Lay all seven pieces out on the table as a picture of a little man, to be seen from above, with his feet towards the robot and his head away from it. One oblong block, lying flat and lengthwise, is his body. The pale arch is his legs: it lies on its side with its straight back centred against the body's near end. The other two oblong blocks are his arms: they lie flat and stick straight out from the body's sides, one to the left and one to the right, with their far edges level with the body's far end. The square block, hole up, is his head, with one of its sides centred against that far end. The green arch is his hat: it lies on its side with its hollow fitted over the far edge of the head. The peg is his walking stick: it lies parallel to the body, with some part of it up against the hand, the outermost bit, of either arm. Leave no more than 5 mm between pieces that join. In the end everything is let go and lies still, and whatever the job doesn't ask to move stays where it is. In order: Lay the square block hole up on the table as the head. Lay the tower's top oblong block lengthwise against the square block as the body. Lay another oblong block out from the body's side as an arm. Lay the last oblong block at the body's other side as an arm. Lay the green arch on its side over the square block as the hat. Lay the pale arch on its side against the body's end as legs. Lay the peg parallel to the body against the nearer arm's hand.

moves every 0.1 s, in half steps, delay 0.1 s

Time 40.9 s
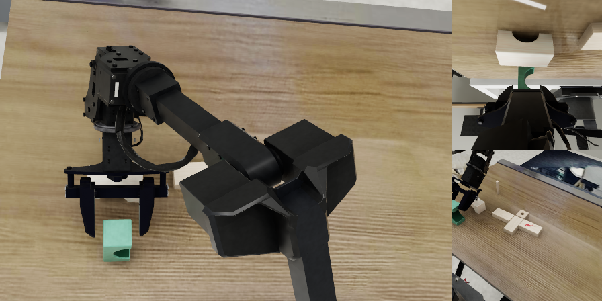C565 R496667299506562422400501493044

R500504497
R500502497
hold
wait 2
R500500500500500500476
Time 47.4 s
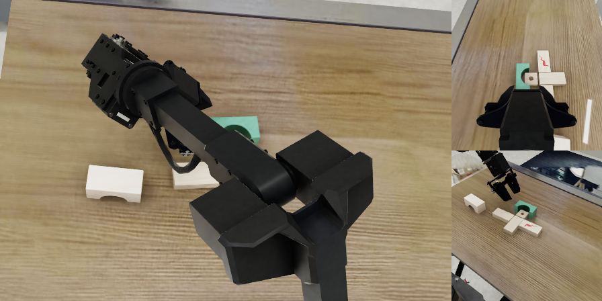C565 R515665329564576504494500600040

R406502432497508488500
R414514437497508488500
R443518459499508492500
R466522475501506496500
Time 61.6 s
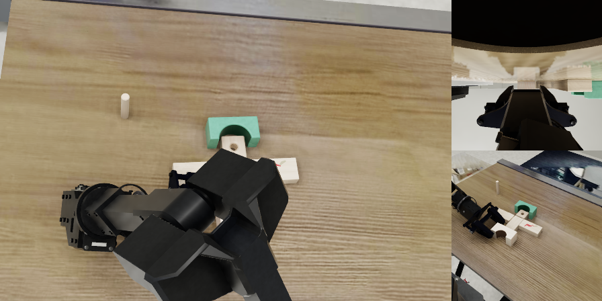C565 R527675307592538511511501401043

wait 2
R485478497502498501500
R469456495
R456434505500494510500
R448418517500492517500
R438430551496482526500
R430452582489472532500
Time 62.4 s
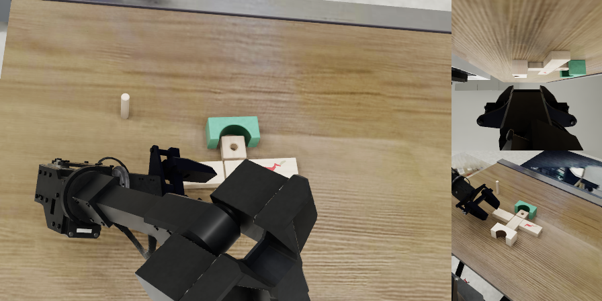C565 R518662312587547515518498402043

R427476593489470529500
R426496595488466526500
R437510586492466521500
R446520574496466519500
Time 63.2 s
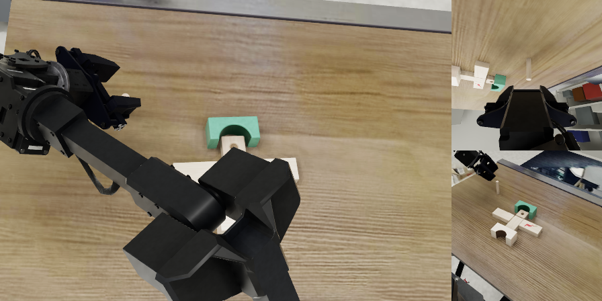C565 R496662338559570540556501417043

hold
hold
R501532498497500498483
R505562494495500496483
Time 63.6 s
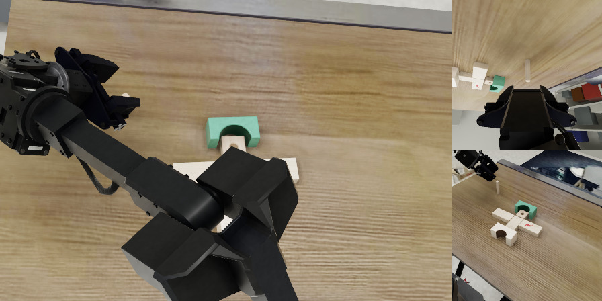C565 R496664338559570540556501417036

R506558495497502498490
R502538497
R500518497
R501510498
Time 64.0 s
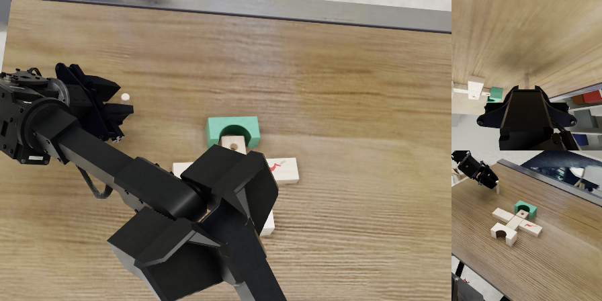C565 R496671339559570540556500417027

R501504498
hold
hold
hold
hold
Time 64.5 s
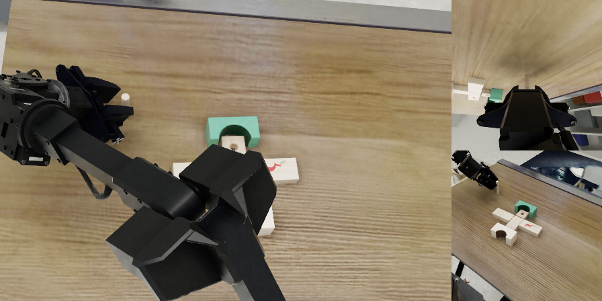C565 R495671339559570540556500417027

R500502500502500501479
R500502500500500500479
R501502498498500499491
hold
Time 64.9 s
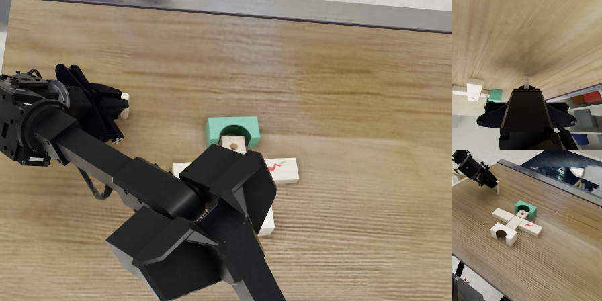C565 R495671339559570540556501417008

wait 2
R502478501496502499500
R501458506492502501500
R509472501468502496500
R518492496447502491500
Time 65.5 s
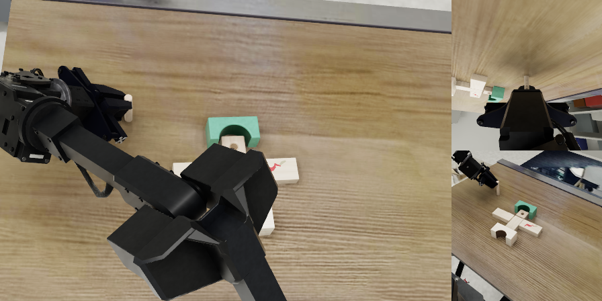C565 R497670338561573531557487419008

R528494493431498499500
R532494486416492506500
R535490486415488517500
R535492486417488529500
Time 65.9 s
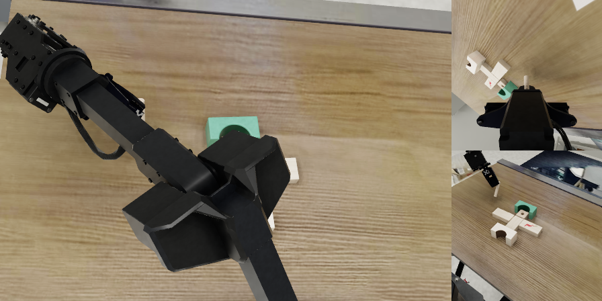C565 R501668333558581490565447445008

R535494486423486541500
R532500486429484550500
R531506485434482556500
R529510484440480562500
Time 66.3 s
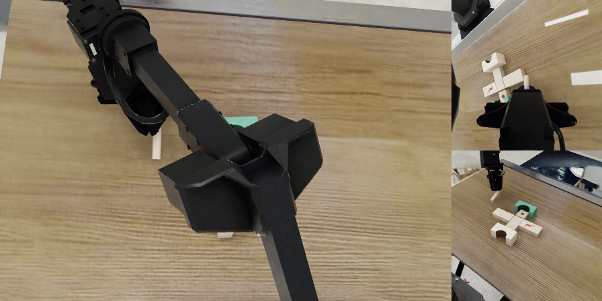C565 R506668328535580451588455488008

R522512487452484559500
R519514491464488556500
R509518494477490545500
R504522498488492533500
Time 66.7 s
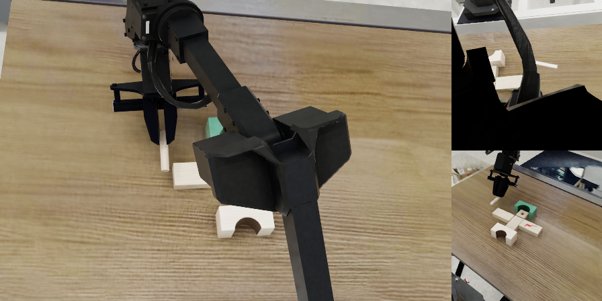C565 R508671327511573433599493508008

R501514498495496516500
R500504500
hold
hold
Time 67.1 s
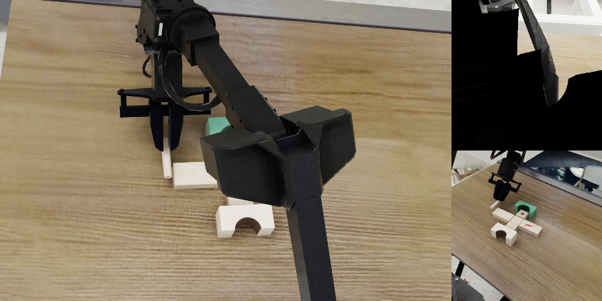C565 R508673326508571430599500511008

R498512503
R497524508500500503500
R502524504
R508522499500498500500
R507508500
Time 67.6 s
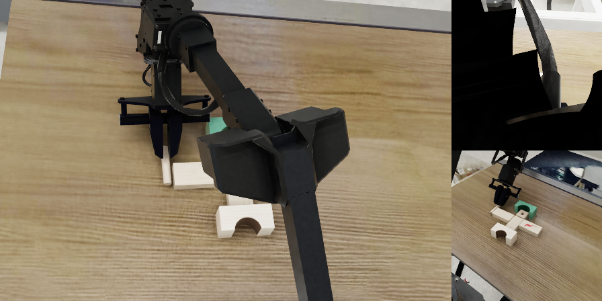C565 R509677326508571430599500511008

hold
hold
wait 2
R500500503500500500518
R499500502500500500518
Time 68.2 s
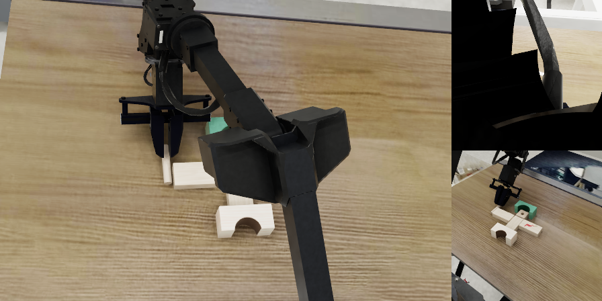C565 R509677326508571430599501511014

R500500500500500500511
hold
hold
hold
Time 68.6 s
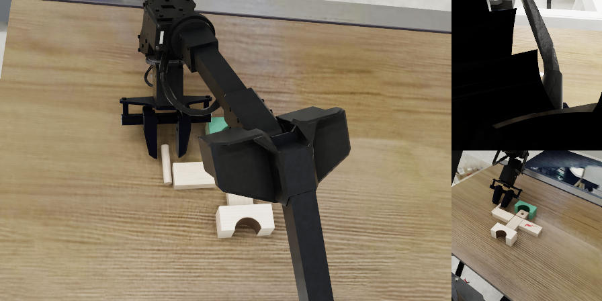C565 R509677326508570429599501511024

hold
R494462501504500501500
R490424500509500501500
R487406501530498502500
R490398497548498503500
R494414498565500506500
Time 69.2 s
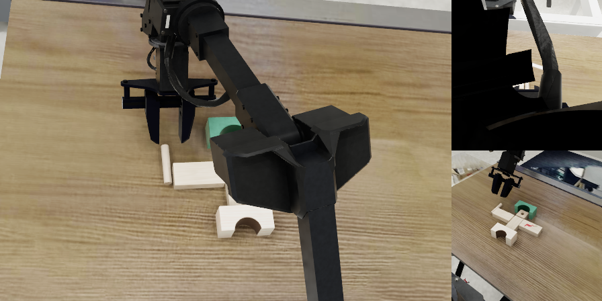C565 R509664327506582442599501511024

R495430496574498507500
R496448495567498507500
R495460494563498509500
R497482498547498507500
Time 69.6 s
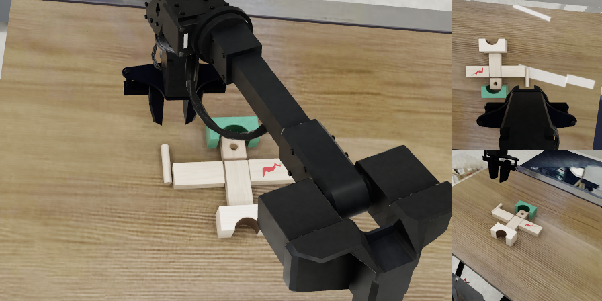C565 R509656328501599489599500511024

R496496499531498505500
R497500500513500502500
R496496495
R497494498
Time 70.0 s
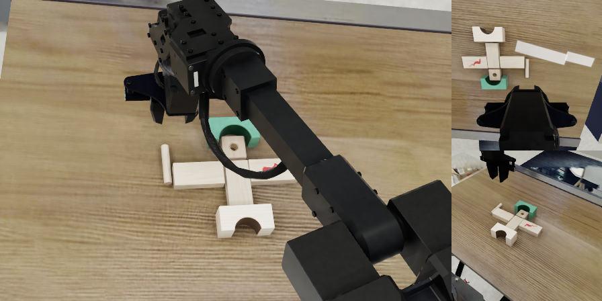C565 R509656329499600501599501511024

R497496498
R497496498
R496496495
R497496498
R498496499
R500500497
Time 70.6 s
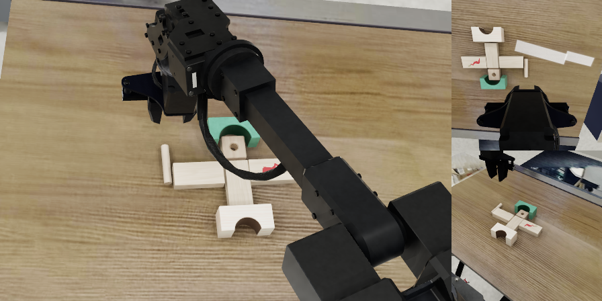C565 R508656329499600502599501511024

R500500500
hold
hold
hold
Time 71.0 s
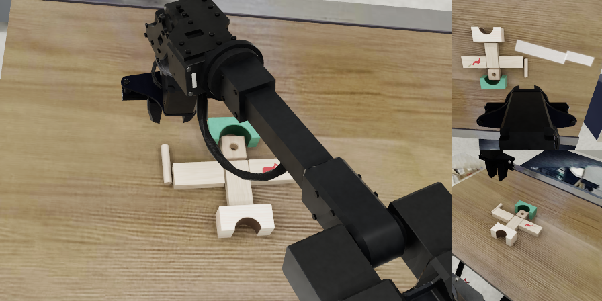C565 R508655329499600502599501511024

hold
hold
hold
hold
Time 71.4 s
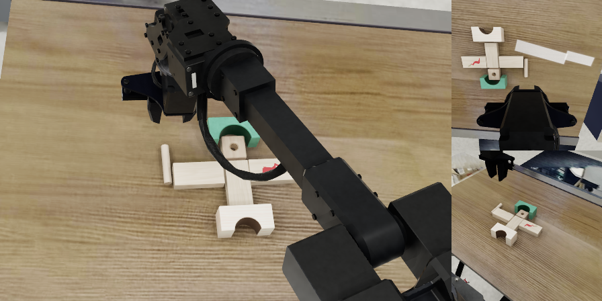C565 R508655329499600502599501511024

hold
hold
hold
hold
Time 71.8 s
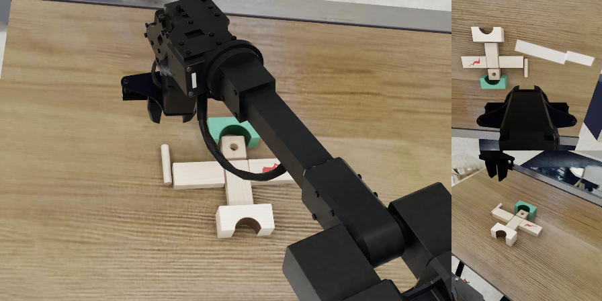C565 R508655329499600502599501511024

done
